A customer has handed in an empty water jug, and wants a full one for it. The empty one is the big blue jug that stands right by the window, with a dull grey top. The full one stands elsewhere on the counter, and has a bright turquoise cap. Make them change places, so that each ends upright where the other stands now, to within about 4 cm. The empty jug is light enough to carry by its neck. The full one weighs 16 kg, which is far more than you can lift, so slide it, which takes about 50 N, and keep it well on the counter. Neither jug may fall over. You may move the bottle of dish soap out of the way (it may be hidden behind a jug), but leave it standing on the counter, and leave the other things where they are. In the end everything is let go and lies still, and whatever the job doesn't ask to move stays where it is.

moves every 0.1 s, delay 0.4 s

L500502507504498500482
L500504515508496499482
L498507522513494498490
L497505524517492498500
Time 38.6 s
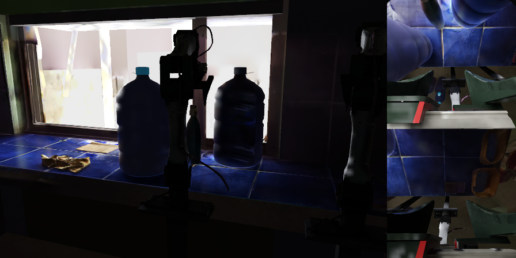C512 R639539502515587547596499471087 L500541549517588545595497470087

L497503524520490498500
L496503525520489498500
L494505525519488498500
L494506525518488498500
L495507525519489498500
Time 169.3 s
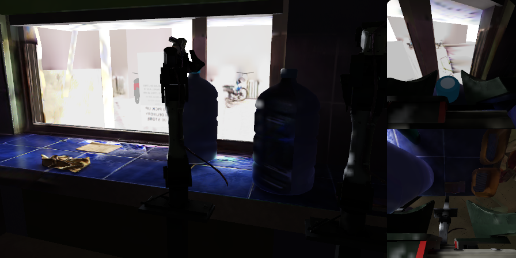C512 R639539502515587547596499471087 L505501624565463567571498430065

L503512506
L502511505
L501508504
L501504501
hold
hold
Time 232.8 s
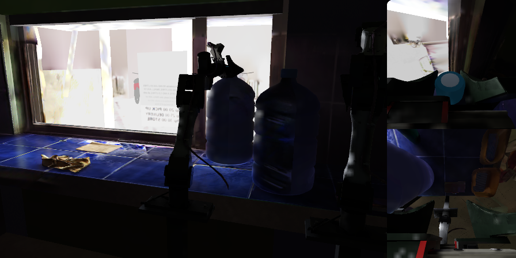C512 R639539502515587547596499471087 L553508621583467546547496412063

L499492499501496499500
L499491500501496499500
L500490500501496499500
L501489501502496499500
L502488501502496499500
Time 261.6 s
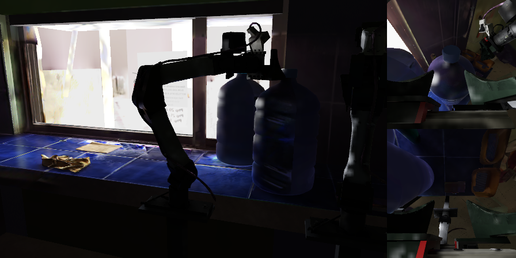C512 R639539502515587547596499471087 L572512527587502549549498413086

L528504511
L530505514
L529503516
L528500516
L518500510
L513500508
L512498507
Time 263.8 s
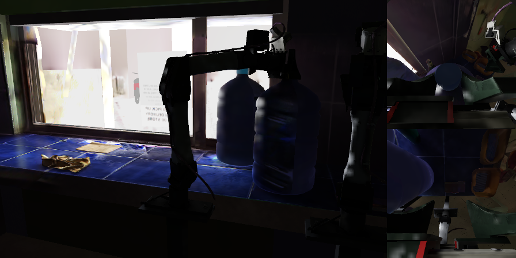C512 R639539502515587547596499471087 L592513536587509548549498413057

L493467496504500492490
L493469496504500492490
L493470496504500493490
L493476497503500494490
L494483497503500496490
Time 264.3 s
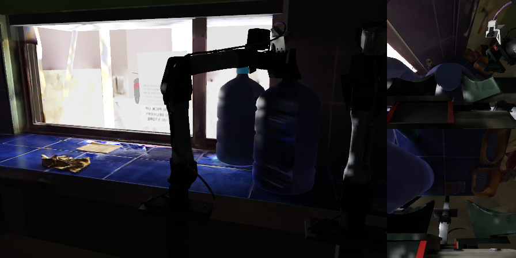C512 R639539502515587547596499471087 L592513536587510548549498413057

L494489497502500497490
L494491497
L495492497
L496495498
hold
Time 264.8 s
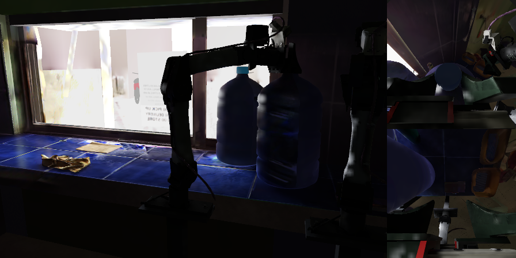C512 R639539502515587547596499471087 L592507536587505548548498413057

L501503500
L501505501
L501505501
L490505503499497502490
L479504504499495502490
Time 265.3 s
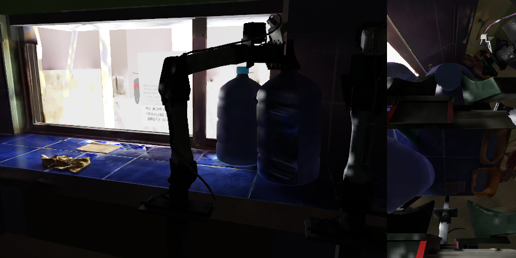C512 R639539502515587547596499471087 L590504535588502548548498413057

L465504505498492503490
L456506507498489503490
L461510510498489503490
L463514513497488504490
L463519514496488506490
L460522515495487507490
L473521513496490506490
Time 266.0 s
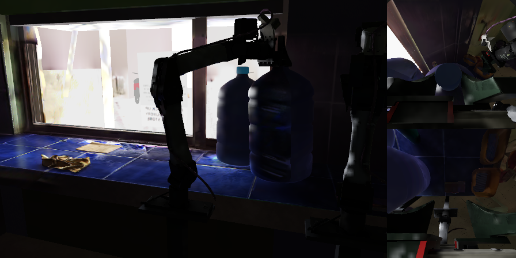C512 R639539502515587547596499471087 L580501534585501553553497415057

L473518513497490505490
L470519514496489505490
L462521515495487506490
L474521513496489506490
L474520515496488505490
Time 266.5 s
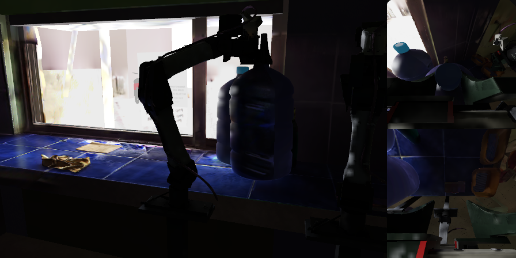C512 R639539502515587547596499471087 L563499537576502565565497424057

L471522517495487505490
L465525518494485506490
L461524520494482506490
L461522522495480506490
L469522521495482505490
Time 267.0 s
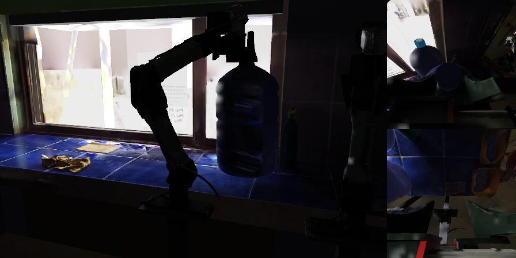C512 R639539502515587547596499471087 L549498538567502575575497433057

L468524522494480505490
L466525524494478505490
L475526521493483506490
L472526522493481505490
L467525523493479505490
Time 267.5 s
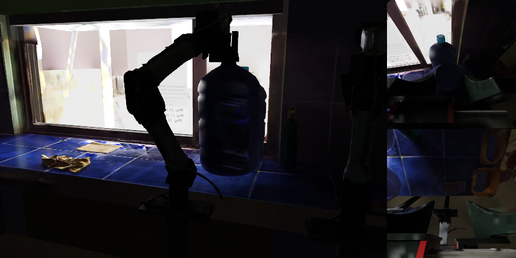C512 R639539502515587547596499471087 L533497542549503587587497451057

L475523520494483504490
L471523521494481504490
L467524522493479505490
L475524520493483505490
L472524522493482505490
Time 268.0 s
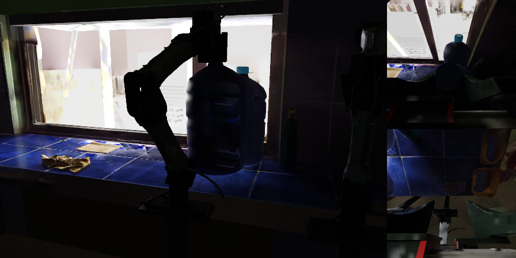C512 R639539502515587547596499471087 L520498547527504596596496473057

L468525524493481505490
L473525524492483504490
L471525526492483504490
L469526530492483504490
L469525531492484504490
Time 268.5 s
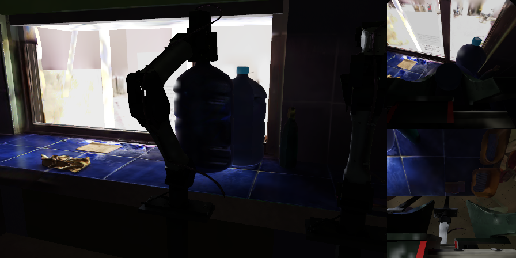C512 R639539502515587547596499471087 L507497550505503600600495495057

L467525532492485503490
L466526533491485503490
L464526534491486503490
L478524529491491502490
L477521528492492502490
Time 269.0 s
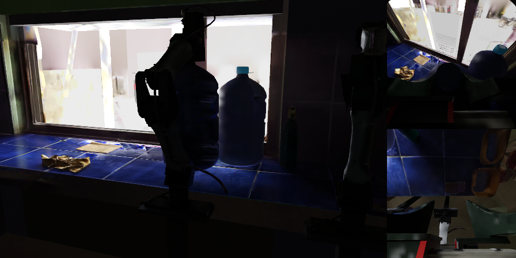C512 R639539502515587547596499471087 L491497555482503598598495519057

L473518529493492501490
L465516532494490501490
L476514527495493501490
L475513526495494501490
L471512528495493500490
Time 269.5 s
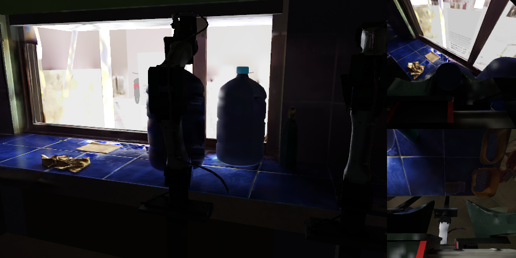C512 R639539502515587547596499471087 L478501562464506593593497536057

L462512531495490500490
L473513526495493500490
L472515525495493500490
L468513526496492500490
L466511527496491500490
